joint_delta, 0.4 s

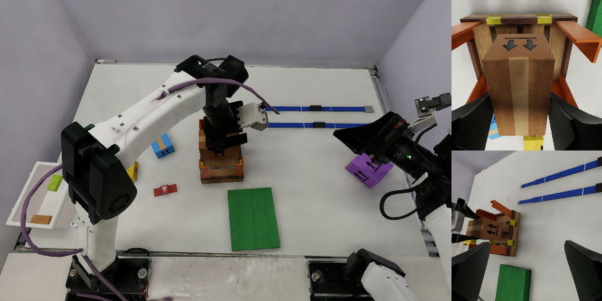R joints -24 57 38 -7 -50 22, 300 -286 214, 83 47 -29, 19 -73 -66, 91. L joints -40 123 116 -74 12 46, 334 30 132, 1 -26 -97, -100 -8 1, 59. Camera 9 3 706, 45 1 -89, 2 -100 -1

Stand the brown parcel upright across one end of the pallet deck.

R500500500500500500501 L489480436557494485489
